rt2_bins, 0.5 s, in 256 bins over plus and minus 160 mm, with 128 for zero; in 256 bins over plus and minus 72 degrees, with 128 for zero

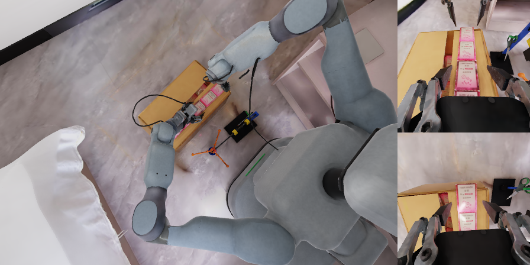R 462 -191 262, 0 -15 -99, -100 5 -1, 75. L 466 -23 265, -1 -75 -66, -100 5 -4, 79. Camera 289 177 1285, 9 -10 -99, -75 -66 0

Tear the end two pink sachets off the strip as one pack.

0 128 128 128 128 128 128 63 132 120 127 130 130 127 55
